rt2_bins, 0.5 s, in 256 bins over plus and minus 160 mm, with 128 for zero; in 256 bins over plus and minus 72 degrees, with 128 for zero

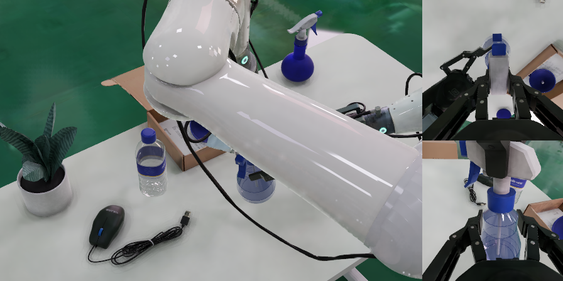R 455 18 122, 48 82 -32, 88 -45 17, 54. L 448 31 201, 6 -23 -97, 87 48 -6, 26. Camera -162 590 1050, 56 -42 -72, -61 -79 0

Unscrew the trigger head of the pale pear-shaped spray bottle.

0 128 128 128 128 128 128 221 128 128 129 133 150 225 255
